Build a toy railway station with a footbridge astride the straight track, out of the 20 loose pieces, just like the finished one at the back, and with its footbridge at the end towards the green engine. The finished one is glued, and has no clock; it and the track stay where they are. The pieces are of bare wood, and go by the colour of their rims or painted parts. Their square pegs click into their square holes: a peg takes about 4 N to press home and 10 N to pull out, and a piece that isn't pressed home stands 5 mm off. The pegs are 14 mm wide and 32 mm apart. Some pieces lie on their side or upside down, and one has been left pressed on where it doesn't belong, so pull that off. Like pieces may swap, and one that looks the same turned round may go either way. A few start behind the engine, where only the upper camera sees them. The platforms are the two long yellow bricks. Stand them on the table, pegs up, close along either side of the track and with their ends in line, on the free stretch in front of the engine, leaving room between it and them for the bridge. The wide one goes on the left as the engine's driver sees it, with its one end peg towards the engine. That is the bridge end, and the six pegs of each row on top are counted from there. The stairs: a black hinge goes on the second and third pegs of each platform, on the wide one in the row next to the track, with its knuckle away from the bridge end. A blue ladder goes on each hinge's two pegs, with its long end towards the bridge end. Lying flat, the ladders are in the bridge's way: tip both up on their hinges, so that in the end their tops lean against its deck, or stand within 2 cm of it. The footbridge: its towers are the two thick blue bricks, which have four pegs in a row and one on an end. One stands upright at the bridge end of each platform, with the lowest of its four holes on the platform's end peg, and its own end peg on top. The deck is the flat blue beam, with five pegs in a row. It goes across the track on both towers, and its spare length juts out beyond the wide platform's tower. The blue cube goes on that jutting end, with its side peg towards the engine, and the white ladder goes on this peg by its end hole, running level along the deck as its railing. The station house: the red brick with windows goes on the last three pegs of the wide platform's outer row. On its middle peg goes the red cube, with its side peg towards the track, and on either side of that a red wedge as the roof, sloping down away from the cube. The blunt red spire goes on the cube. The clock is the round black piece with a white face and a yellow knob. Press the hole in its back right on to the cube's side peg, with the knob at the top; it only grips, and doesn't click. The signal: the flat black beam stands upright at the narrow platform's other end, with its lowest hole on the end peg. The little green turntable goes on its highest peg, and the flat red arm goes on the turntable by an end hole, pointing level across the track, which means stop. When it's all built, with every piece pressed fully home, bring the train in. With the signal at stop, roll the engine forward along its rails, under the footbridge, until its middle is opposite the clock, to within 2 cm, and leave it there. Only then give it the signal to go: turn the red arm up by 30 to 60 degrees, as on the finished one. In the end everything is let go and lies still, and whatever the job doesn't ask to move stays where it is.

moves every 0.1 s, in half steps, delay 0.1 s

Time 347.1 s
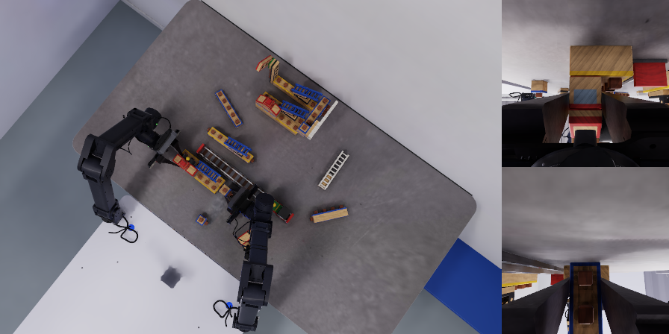C583 R474876274433550556435499424032 L435870302568552449559503581032

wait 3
R498502501497500500490
R497500502
R497502502
R496500505
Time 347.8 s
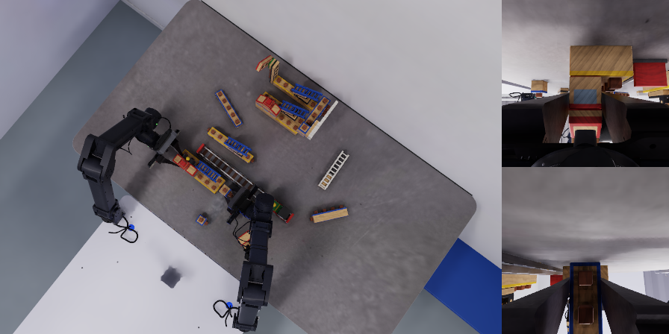C583 R474876273433550555436497424032 L435870302568552449559503581032

R495500506
R495502506
R497502510
R494500512
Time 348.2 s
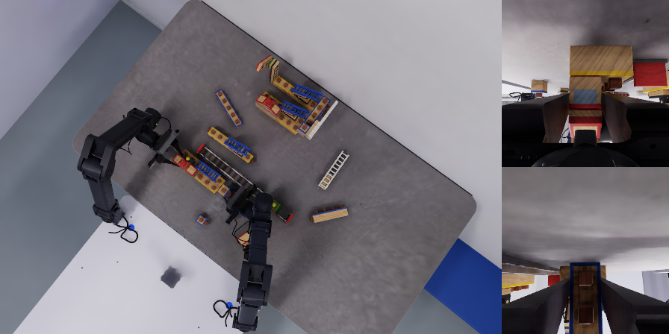C583 R473876273433550554436497423032 L435870302568552449559503581032

R492498513
R494498512
R494500512
R494500512
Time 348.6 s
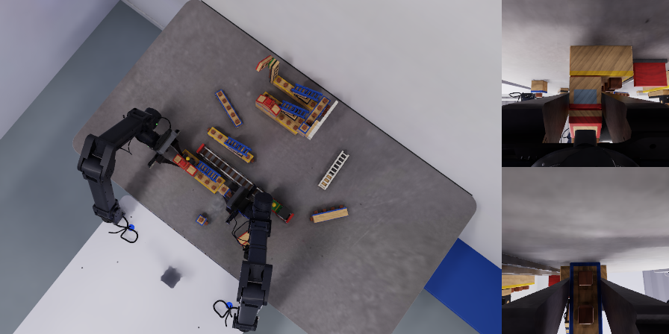C583 R473876274433550554436496423032 L435870302568552449559503581032

R494500512
R494498512
R494498512
R494500509
R494500509
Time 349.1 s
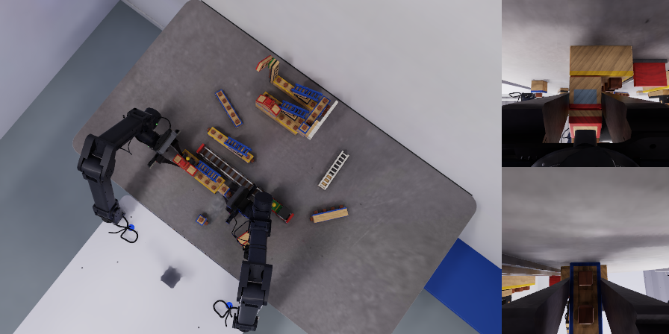C583 R473876274433551554436495424032 L435870302568552449559503581032

R494500509
R494500509
R494500509
R495498511505498496490
R494500509
R499500506
R504500502
R504500502
R506500501
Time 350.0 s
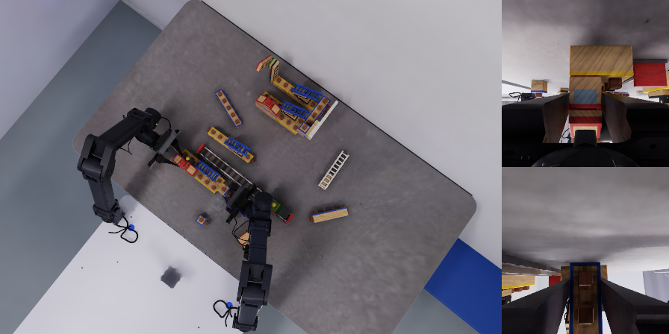C583 R473876274433551554436496423032 L435870302568552449559503581032

R508500497
R506500498
R506500498
R504500499
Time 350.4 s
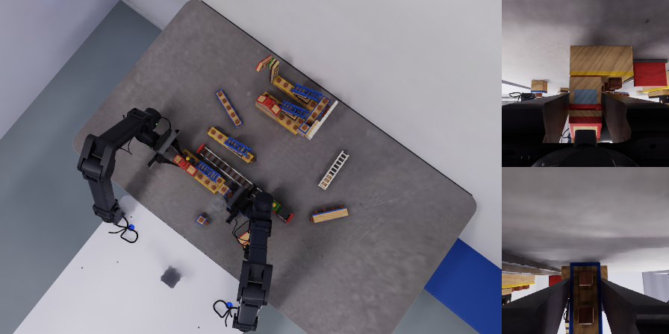C583 R473876274433551554436498423032 L435870302568552449559503581032

R504500499
R504500499
R504500499
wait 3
R499500498
R499500498500502500490
R497500500
hold
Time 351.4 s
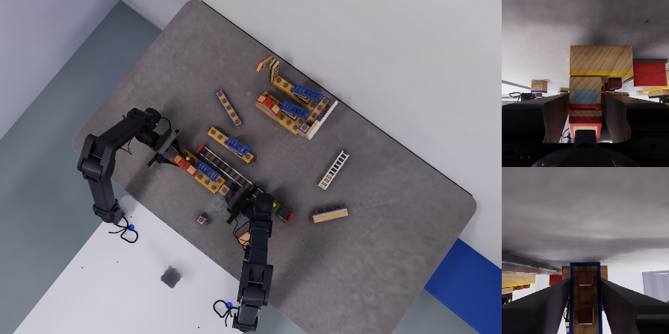C583 R474876273433550555436498423032 L435870302568552449559503581032

R497500502
R495500504
R494500505
R495500506
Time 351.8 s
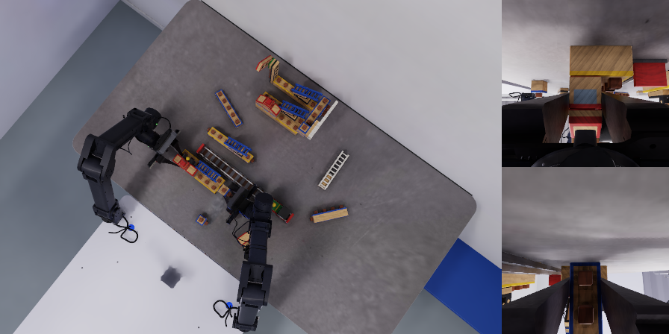C583 R473876273433550554436498423032 L435870302568552449559503581032

R493500507
R493498510
R493498510
R491498509
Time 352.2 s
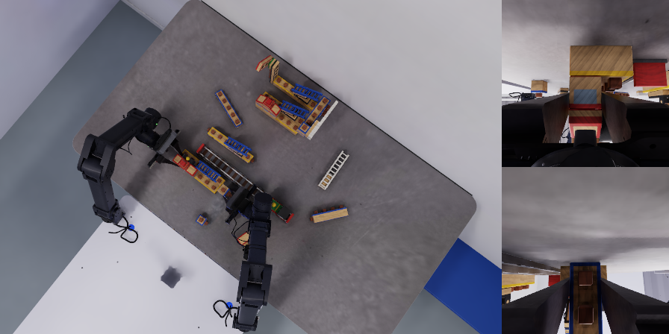C583 R473876274433551554436497423032 L435870302568552449559503581032

R491498509
R491498509
R491498509
R491498509
R493498507
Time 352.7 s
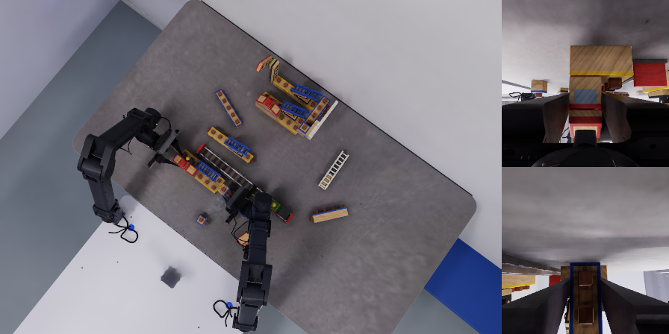C583 R473876274433551554435497424032 L435870302568552449559503581032

R493500507
R493500507
R493498507
R493498507
R493498507
R493498507
R498500504
R503500500
hold
R504500499
R506500495
R505500496
R505500496
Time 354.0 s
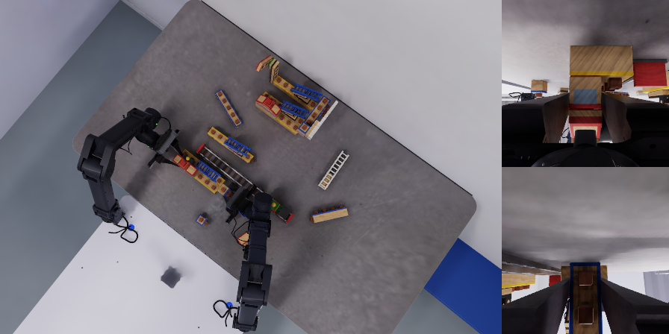C583 R473876274433551555436498424032 L435870302568552449559503581032

R505500496
R505500496
R503500498
hold
hold
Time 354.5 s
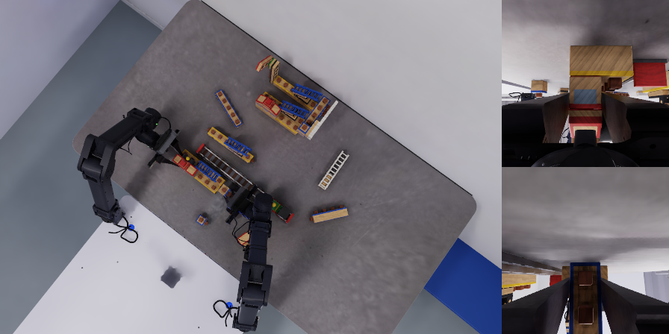C583 R474876273433551555435498424032 L435870302568552449559503581032

hold
R504500502
R505500504
R504500505
R499500506
R496500505
R495500506
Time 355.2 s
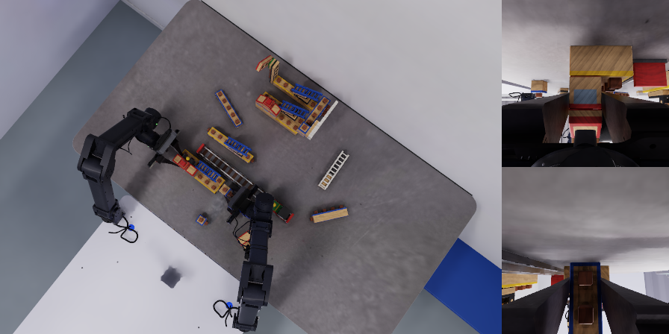C583 R474876274434551555435498424032 L435870302568552449559503581032

R493500507
R493500507
R491500509
R490498510
R491498509
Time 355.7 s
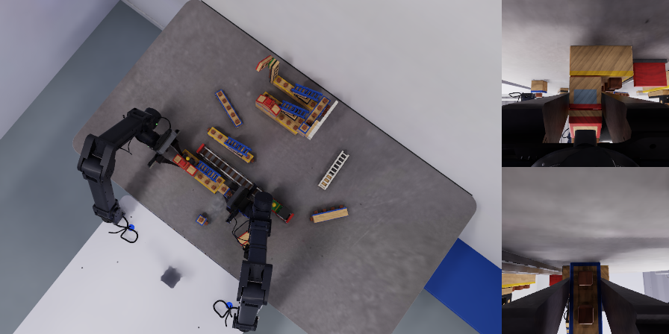C583 R473876274433550554436498423032 L435870302568552449559503581032

R497500507
R499500506
R499500506
R499498506
R499498506
R498500504
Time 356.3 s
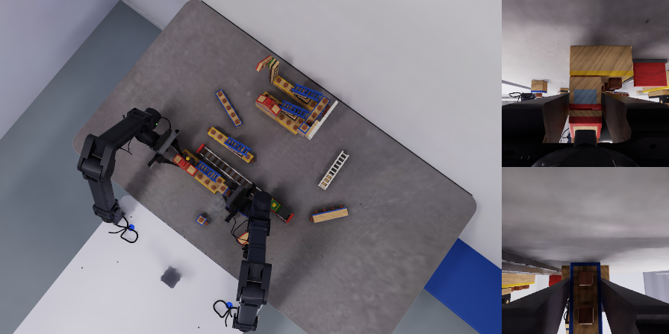C583 R472876275433551554436498423032 L435870302568552449559503581032

hold
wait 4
R490494507503498500490 L499506496
R481486511507496503490 L498510494502502503490
R475482513508492501490 L501508492501502502490
